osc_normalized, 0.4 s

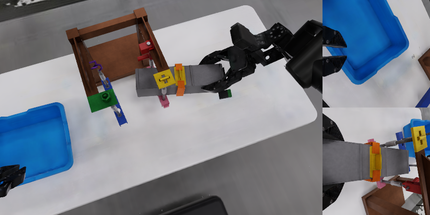R 509 -217 167, 18 70 -70, 97 -25 -1, 72. L 406 370 167, 38 -26 -89, -57 -83 0, 15. Camera 227 17 817, 33 -11 -94, -32 -95 0

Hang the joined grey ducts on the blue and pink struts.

[0.203, 0.188, 0.000, -0.007, -0.009, 0.323, 0.42, 0.000, 0.000, 0.000, 0.000, 0.000, 0.000, 0.71]
